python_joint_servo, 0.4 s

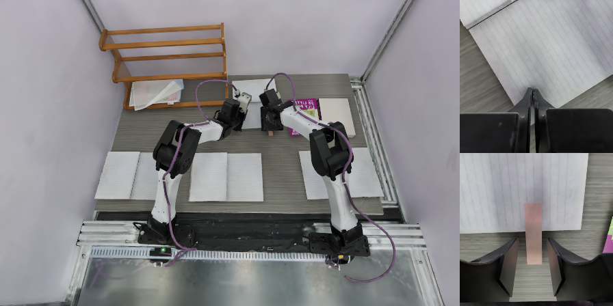R joints 29 132 103 -33 12 20, 473 -75 17, 50 4 -86, 8 -100 0, 34. L joints -27 125 79 11 -1 0, 501 55 23, 72 -35 -59, -44 -90 0, 0. Camera -154 23 949, 47 7 -88, 6 -100 -5
right.servo_j([0.500, 2.308, 1.798, -0.576, 0.218, 0.356])
right.gripper.move(0.034)
left.servo_j([-0.465, 2.190, 1.373, 0.185, -0.013, -0.004])
left.gripper.move(0.000)

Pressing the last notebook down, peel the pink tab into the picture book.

right.servo_j([0.496, 2.303, 1.796, -0.591, 0.214, 0.354])
right.gripper.move(0.011)
left.servo_j([-0.466, 2.193, 1.374, 0.169, -0.019, -0.005])
